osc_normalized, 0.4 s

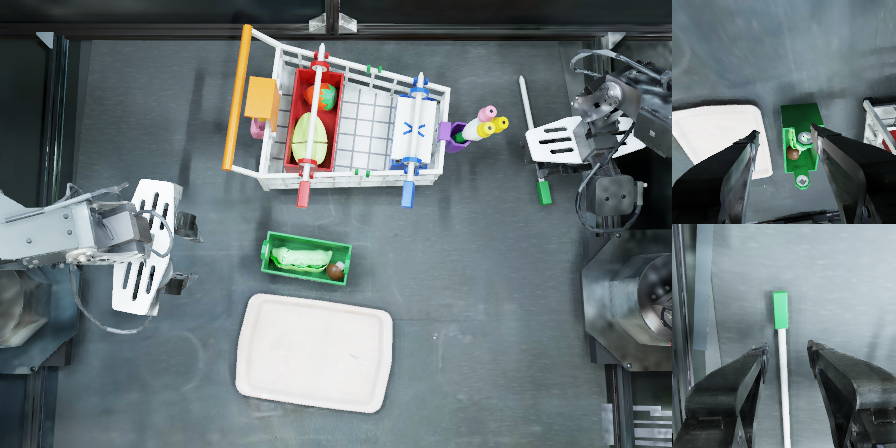R 186 -327 65, -24 -1 -97, -11 99 2, 28. L 55 180 136, -3 -21 -98, 99 -17 1, 40. Camera 0 1 862, 14 -1 -99, 0 -100 1

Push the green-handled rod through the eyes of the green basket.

[-0.003, 0.003, -0.006, -0.009, 0.000, -0.004, 0.06, 0.000, 0.000, 0.000, 0.000, 0.000, 0.000, -0.31]
